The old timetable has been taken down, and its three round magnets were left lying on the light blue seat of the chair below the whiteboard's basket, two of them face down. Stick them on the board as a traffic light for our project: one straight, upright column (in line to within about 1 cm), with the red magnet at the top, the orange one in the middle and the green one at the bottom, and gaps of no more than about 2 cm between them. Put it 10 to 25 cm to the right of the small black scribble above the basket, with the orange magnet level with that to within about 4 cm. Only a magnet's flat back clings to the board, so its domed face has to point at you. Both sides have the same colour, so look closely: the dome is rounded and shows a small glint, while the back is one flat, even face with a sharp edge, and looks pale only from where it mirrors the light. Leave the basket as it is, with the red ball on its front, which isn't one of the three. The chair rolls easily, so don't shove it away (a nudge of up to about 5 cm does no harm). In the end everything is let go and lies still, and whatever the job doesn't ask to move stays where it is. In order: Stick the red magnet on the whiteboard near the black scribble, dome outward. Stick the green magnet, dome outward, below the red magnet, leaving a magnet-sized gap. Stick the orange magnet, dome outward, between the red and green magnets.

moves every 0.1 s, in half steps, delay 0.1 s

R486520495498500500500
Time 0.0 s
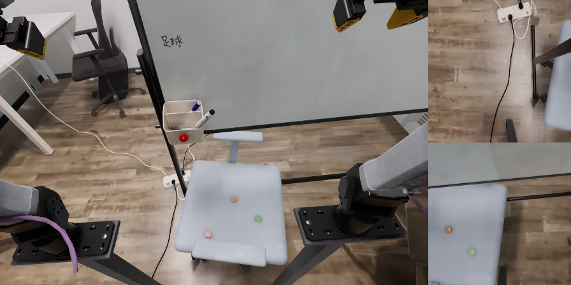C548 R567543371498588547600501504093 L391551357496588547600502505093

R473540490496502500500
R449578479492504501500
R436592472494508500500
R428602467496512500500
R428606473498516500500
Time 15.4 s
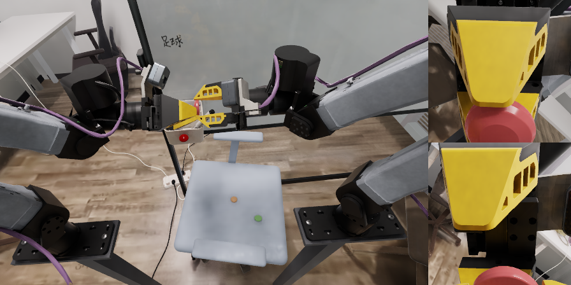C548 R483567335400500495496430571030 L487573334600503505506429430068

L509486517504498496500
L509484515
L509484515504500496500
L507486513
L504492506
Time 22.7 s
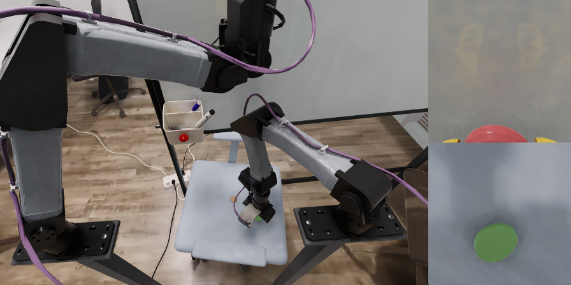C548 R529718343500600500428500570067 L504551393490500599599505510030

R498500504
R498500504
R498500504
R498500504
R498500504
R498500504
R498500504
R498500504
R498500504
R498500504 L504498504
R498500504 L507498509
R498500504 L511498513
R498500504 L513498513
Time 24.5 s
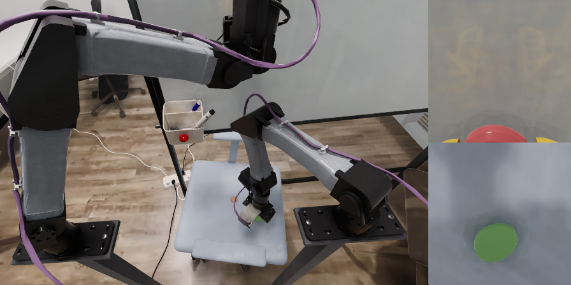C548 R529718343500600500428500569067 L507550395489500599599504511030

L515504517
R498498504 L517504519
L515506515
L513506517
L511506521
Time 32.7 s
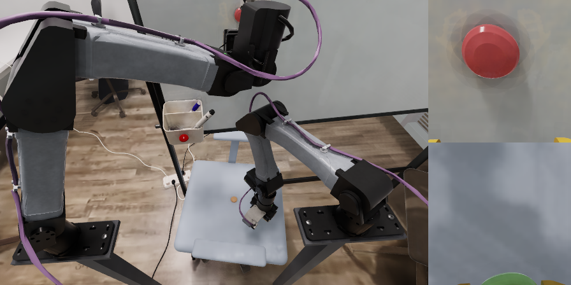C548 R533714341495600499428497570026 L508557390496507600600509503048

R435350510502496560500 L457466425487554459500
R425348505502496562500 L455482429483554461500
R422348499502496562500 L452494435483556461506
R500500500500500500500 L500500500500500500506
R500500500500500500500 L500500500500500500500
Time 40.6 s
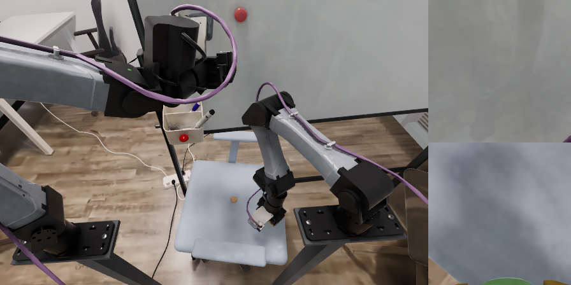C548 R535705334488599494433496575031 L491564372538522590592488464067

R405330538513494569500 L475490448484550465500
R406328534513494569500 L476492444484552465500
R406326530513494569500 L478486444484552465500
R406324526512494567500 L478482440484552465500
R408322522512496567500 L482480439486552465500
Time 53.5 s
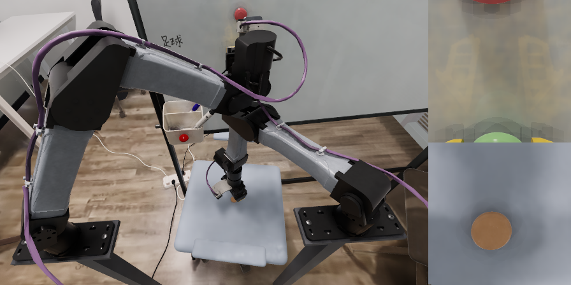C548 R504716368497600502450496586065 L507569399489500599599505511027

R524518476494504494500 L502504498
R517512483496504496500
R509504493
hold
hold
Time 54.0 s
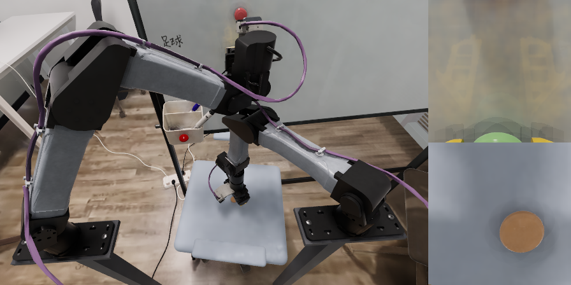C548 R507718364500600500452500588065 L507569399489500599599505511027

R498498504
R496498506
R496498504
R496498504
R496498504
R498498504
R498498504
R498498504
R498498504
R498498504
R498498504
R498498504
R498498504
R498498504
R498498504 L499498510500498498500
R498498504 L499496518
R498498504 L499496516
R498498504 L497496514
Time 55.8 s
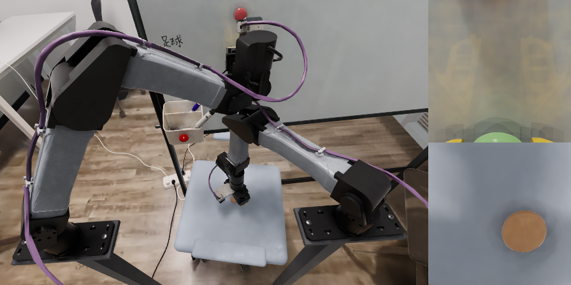C548 R507718364500600500452500588065 L507569400489501599599506511027

R496498504 L497498510
R496498504 L497498508
R496498504 L497498508
R498498504 L497498508
R498498504 L500498506
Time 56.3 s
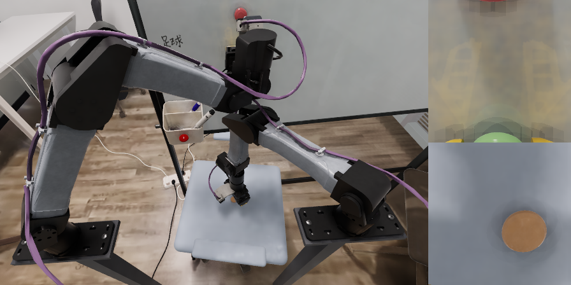C548 R507718364500600500452500588065 L507569401488501599599506512027

R498498504
R498498502
hold
hold
hold
R496506504 L500502500502500498523
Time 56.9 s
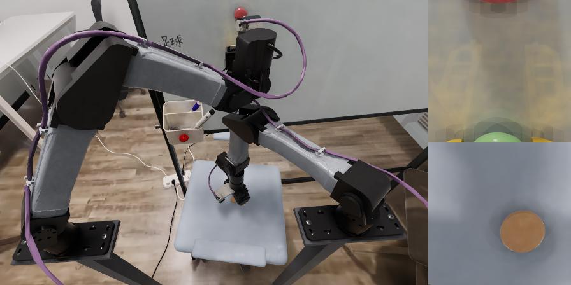C548 R507718364500600500452500588065 L507569401487501599599505513027

R493514508 L498504500502500498523
R489532511 L498504500502500498514
R494552502
R516572477489498491500 L501502488
R533580452483498487500 L502502476
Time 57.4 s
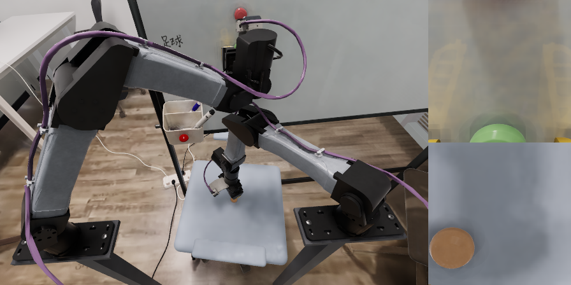C548 R500720374494600507452491587065 L507569401487501599599505513048

R542570443483500487500 L503502462
R538556446485500487500 L501502450
R533538454487498489500 L503500452
R526526464489498491500 L499490462
R524520464489500491500 L490480475502496496500
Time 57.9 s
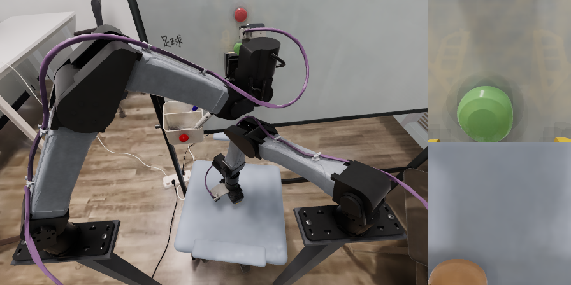C548 R501728372496600505452494588065 L509572397489502599599507511048

R527522462489500491500 L483480483502494496500
R527522462489498491500 L483480483502496496500
R527522462489498491500 L487478485504496494500
R526520464491500491500 L493472487505498492500
R520514471492500493500 L497466492505500492500
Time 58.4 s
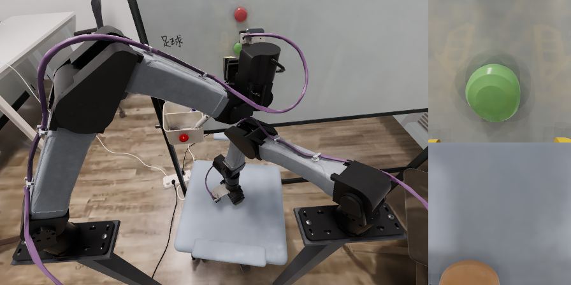C548 R503730370498600502452497588065 L507574396487502599599508513048

R507504486 L496472494
R503500492 L498488498
R502500494 L500504500
R502500494 L502516502
R502500494 L504516502
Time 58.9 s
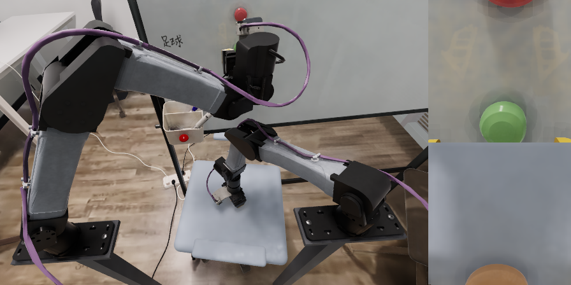C548 R504731368500600501452499588065 L507568395487500599599503513048

R502500494 L504512502
R502500494 L504512502
R502500494 L504512502
R502500494 L504512502
R502500496 L504512502
R502500496 L504510502
R502500496 L504510502
R502500496 L504510502
L504510502
L504510502
L502510502
L502510502
R500500498500500500460 L502510502
R500500498500500500460 L502508502
R502502496498500500472
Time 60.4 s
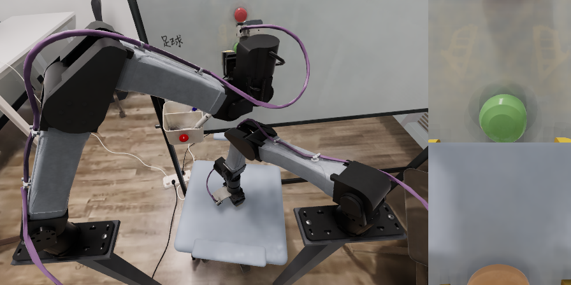C548 R504731368500600501452499588038 L507569395487500599599504513048

R500500498500500500490
R500500500500500500491 L500494500
R500500500500500500491 L500494500
L500496500
L500496500
L500496500
L500494500
L500496500
L500496500
L500496500
L500496500
L500496500
L500496500
L500496500
L500496500
L500496500
L500496500
L500496500
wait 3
R498480502500500502504
R498458502 L500498498498500498500
R493436510505510518500 L500498494496500498500
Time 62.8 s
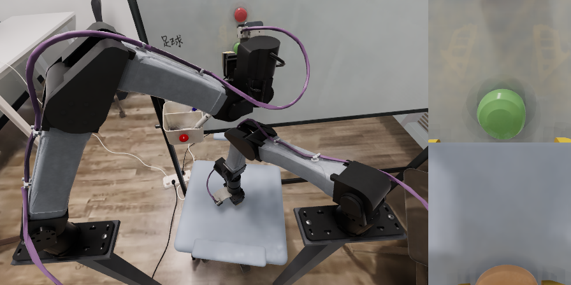C548 R506730366501600499452501588028 L507570395487501599599505513048

R478420529512520535500 L501498492494500498500
R451412573526532556500 L499494488492502495500
R428408611537540569500 L497488486490502493500
R427408627545544575500 L491474483489504491500
R434408622545544575500 L485454483489504487500
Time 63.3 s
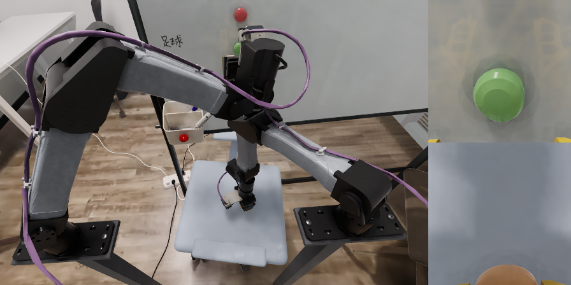C548 R514721356491599494465503594029 L507573394487505599599508513048

R440392618545544573500 L475434486491504483500
R446372619547546571500 L469426488491504483500
R448338623549548569500 L458428491489504485500
R447312631554548568500 L455434491487504487500
R447288631556548566500 L444436494485502489500
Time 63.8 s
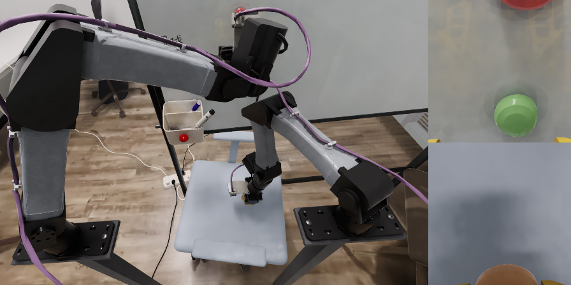C548 R515707359466593511496487599029 L505566392490513599599504510048

R449276629556548564500 L436438496485500489500
R456270619554546560500 L426442491483500491500
R460268612554544558500 L419448487483500491500
R465266604553544554500 L411460478480500493500
R467264598553546552500 L408474474478500495500
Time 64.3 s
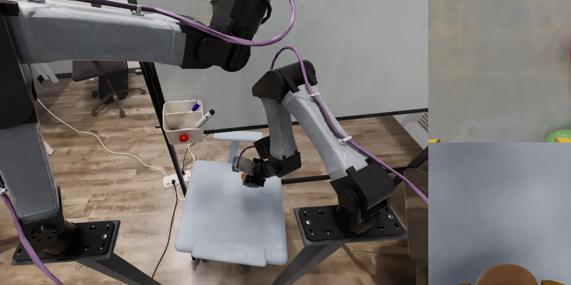C548 R513675366452580535528476593029 L495556391492522597600501508048

R470262592553546550500 L404498466476500498500
R472262588553548548500 L404518462474500502500
R473262578553546548500 L406532460472500504500
R477262573551548548500 L408532460474500504500
R484262565549550547500 L410530460476500502500
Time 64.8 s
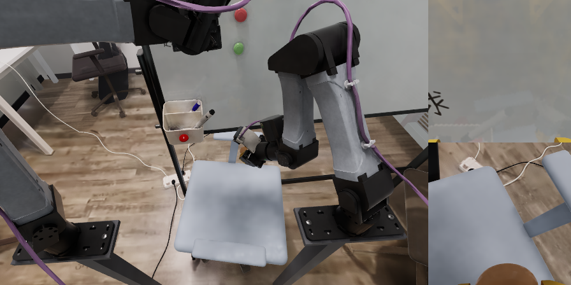C548 R511640371449563559555471578029 L479554385493535593600501507048

R488266559547550545500 L414528460476498502500
R497278548539552545500 L420524463478498501500
R505290538533552542500 L426524463480498501500
R514298533531552542500 L430526465482498503500
R516296535531554542500 L434524468484498503500
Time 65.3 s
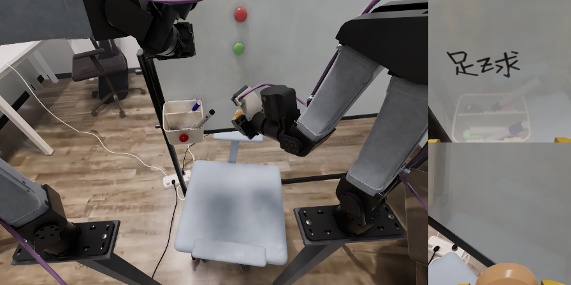C548 R507602377454537581578472556029 L466557379493546588600503507048

R513288543533554544500 L440522470486498501500
R513278547533554546500 L444522472486498501500
R517288551533552546500 L450518475488498501500
R518300553533550546500 L455516477490498501500
R520336561529546542500 L461516479492498501500
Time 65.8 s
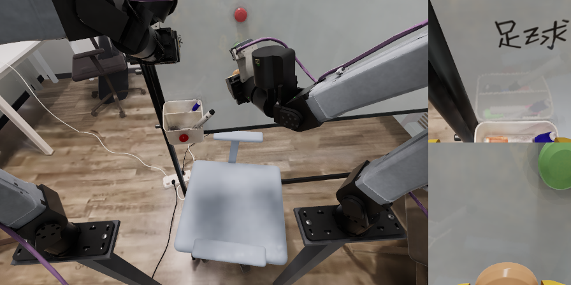C548 R505572383472519594593483532029 L459559375493553585600504506048

R518360567527540540500 L463514481492498501500
R516398565524532534500 L469512484494498502500
R516422559522524528500 L475508486
R521428542522518526500 L479508487
R520418527524514526500 L479508489
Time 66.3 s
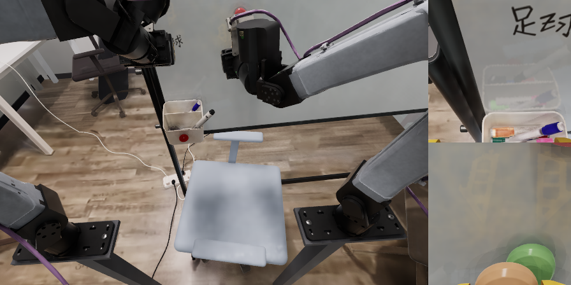C548 R504563393485514598598490517029 L456560374493555583600504505048

R515408517528512526500 L479506489
R513406515528510526500 L479506491
R513404515528510526500 L482504493
R511406515528510526500 L488502497
R511410513526510526500 L494502498
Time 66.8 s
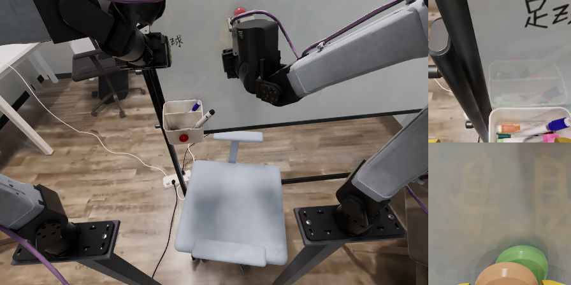C548 R505562394487514598599490514029 L454561372492556583600505506048

R509428509523506522500
R508434507521504519500
R508434507521504519500
R508434507521504519500
R506436506521504517500
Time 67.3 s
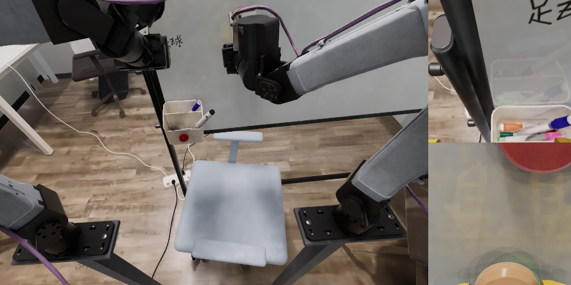C548 R505560395489512599599492512029 L454561372492556582600506506048

R506436506521504517500
R506438506521504517500
R506438506519502517500
R506440506519502517500
R508430505519502517500
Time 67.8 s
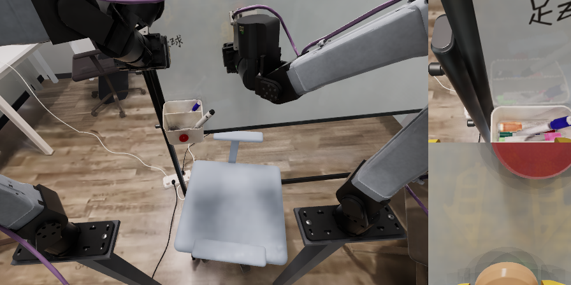C548 R506560395489511599599493512029 L454561372492556582600505506048

R510418503519502517500
R512406501519502517500
R514398497519502515500
R515422493513502511500
R507462486506500504500
R503484490
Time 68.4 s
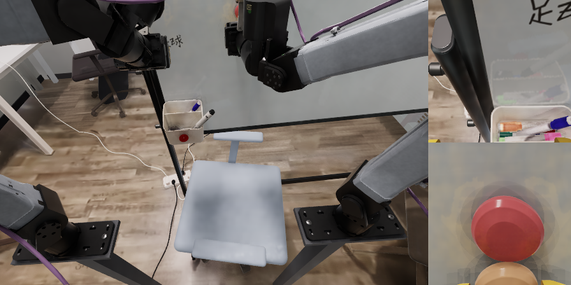C548 R507548395491503600600499509029 L454561372492556582600505506048

R501486490
R501484490
R499484492
R499484492
R499484492
R499486492
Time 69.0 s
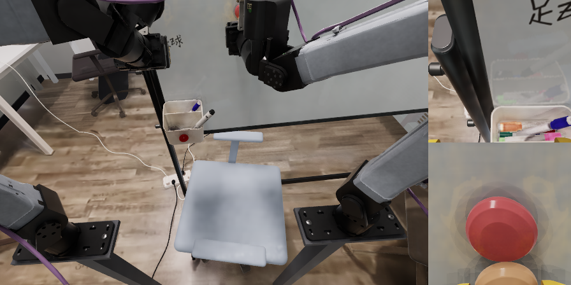C548 R508547395491503600600499509029 L454561372492556582600505506048

R500490494
R498496498
hold
R496504500
R496504500
R496502500
R498502500
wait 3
R497506510502502502500
R497508518506504504500
R496508524506504504500
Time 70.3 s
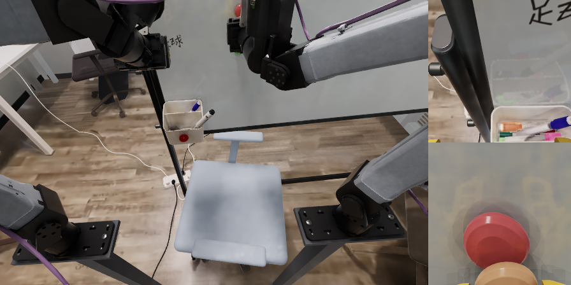C548 R509545395491501600600500509029 L454561372492556582600505506048

R496506528504504504500
R494508524
R494506524
R494506524
R494508524
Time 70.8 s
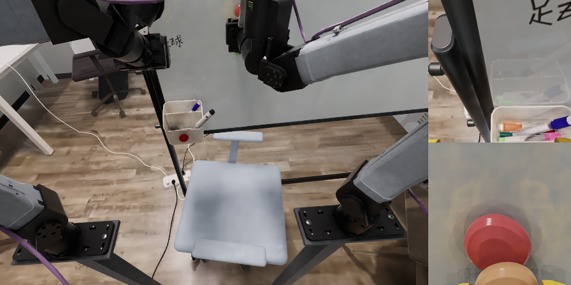C548 R508545395493500600600501507029 L454561372492556582600505506048

R494506524
R494506524
R494506524
R494506524
R495504508510498507500
R496500494517496513500
R496500494517496513500
R498502496513498509500
R498506500508498505500
R498514502
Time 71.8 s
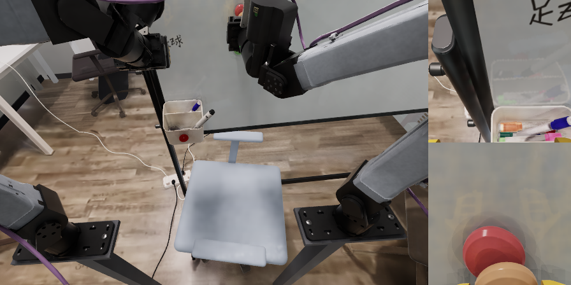C548 R509543394493492599599507507029 L454561372492556582600505506048

R498524504
R496526504
R496524504
R496514502
hold
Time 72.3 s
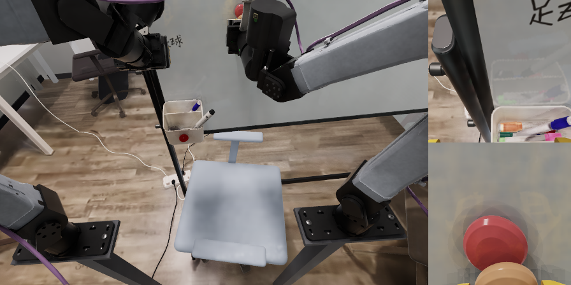C548 R509545394493492599599507508029 L454561372492556582600505506048

hold
hold
R500502504
R499502508
R499500508
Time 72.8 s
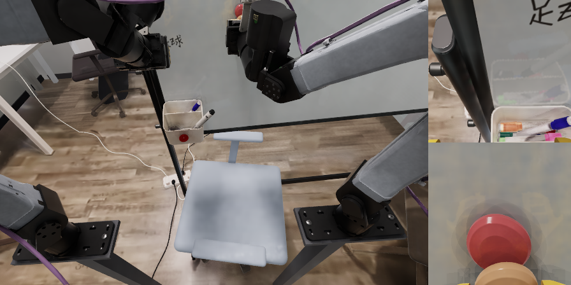C548 R508545394492491599599507509029 L454561372492556582600505506048

R502498506
R502494504
R504492504
R504492504
R504492504
R502492504
R502492502
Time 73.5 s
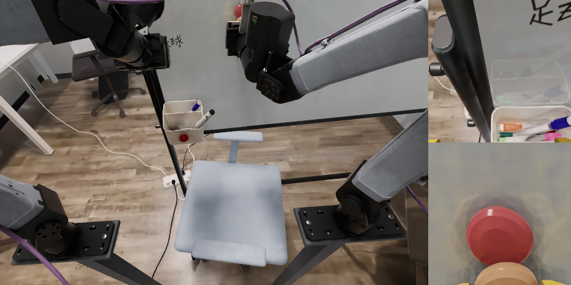C548 R508546395492492599599506509029 L454561372492556582600505506048

R500492502
R500492502
R500492502
R500494502
R500496502
R500496502
R500496502
R500496502
R500496496
R501496492
R500498494
R500498494
R500496494
R500498494
R500498494
R502498494
R504498496
R504498496
R502498496
R502498496
R502498496
R502498496
R502500496
hold
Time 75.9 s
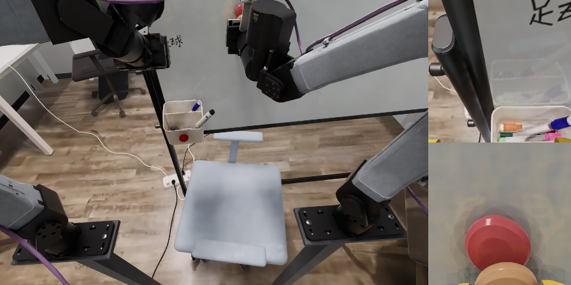C548 R508545395492491599599507509029 L454561372492556582600505506048

R500506498
R500506500
R500506500
R500506500
R500506500
R500506500
R500506500
R500506500
R500506500
R500506500
R500506500
R500506504
R500504506
R498504506
R500504506
R500504506
R498504506
R500504506
R498502506
R498502506
R496502506
R498502504
R496502504
hold
R498498502
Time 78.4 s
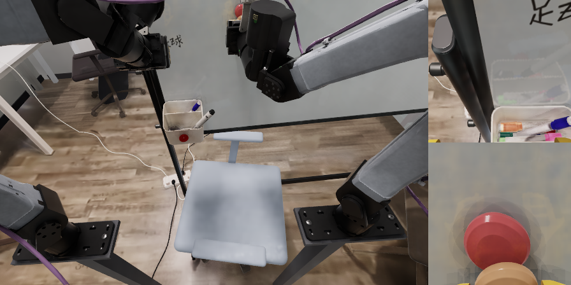C548 R508546395492492599599506509029 L454561372492556582600505506048

R500494502
R500494502
R500494502
R500494502
R500494500
R500494502
R500494500
R500494500
R501494492
R501494484
R502504468498500498500
R507512456496500496500
R508526444493498491500
R514544439489500487500
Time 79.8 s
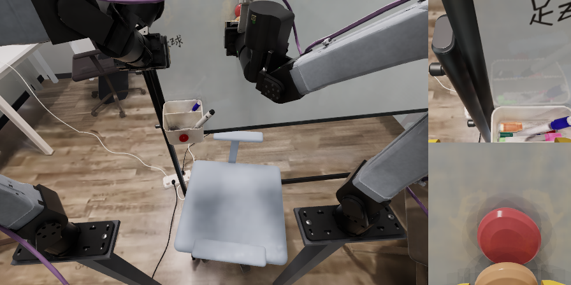C548 R507546393490492599599506510029 L454561372492556582600505506048

R515550451487502485500
R515550461487504485500
R516540473491504487500
R517530479493504489500
R519524483495504492500
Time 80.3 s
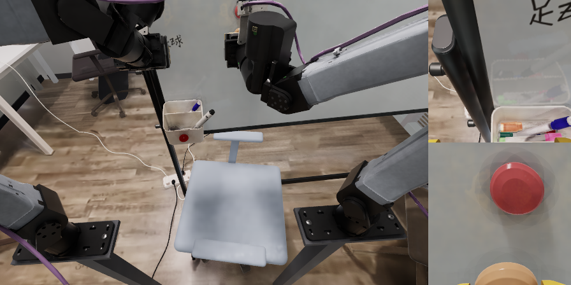C548 R507550387489497599599502511029 L454561372492556582600505506048

R517520483496502494500
R517518483496502496500
R515518483496502496500
R513512487
R507508492
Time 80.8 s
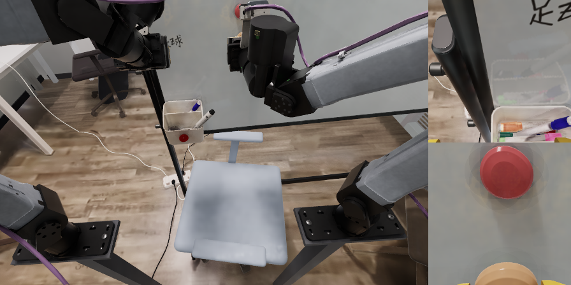C548 R508552385490499599599501510029 L454561372492556582600505506048

R502506496
R500504498
hold
hold
hold
